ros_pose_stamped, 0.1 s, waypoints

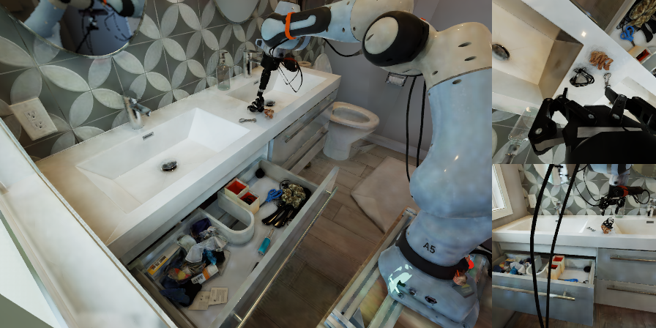R 768 -190 92, 19 18 -96, -65 76 1, 84. Camera 59 527 524, 57 -51 -64, -67 -75 0
pose: {position: {x: 0.7677, y: -0.1903, z: 0.0924}, orientation: {x: -0.343, y: 0.930, z: 0.051, w: 0.123}}
gripper: {position: 0.0844}

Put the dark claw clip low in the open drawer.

pose: {position: {x: 0.7729, y: -0.1894, z: 0.0929}, orientation: {x: -0.337, y: 0.932, z: 0.045, w: 0.123}}
gripper: {position: 0.0841}
